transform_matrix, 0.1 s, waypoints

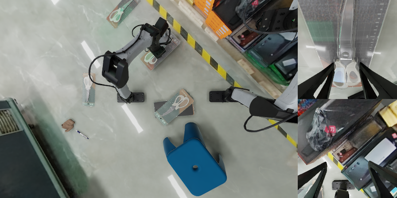R 278 -356 307, 44 0 -90, -1 -100 0, 98. L 287 110 52, -4 2 -100, -76 -65 1, 60. Camera 23 -4 853, -4 21 -98, -2 -98 -21
right matrix: 0.897 -0.009 0.441 0.278 -0.010 -1.000 -0.001 -0.356 0.441 -0.003 -0.897 0.307; gripper: 0.098
left matrix: 0.653 -0.756 -0.039 0.287 -0.756 -0.654 0.024 0.110 -0.044 0.014 -0.999 0.052; gripper: 0.060

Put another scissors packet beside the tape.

right matrix: 0.897 -0.009 0.441 0.278 -0.010 -1.000 -0.001 -0.356 0.441 -0.004 -0.897 0.307
left matrix: 0.650 -0.760 -0.003 0.306 -0.760 -0.650 0.006 0.108 -0.006 -0.001 -1.000 0.018; gripper: 0.020
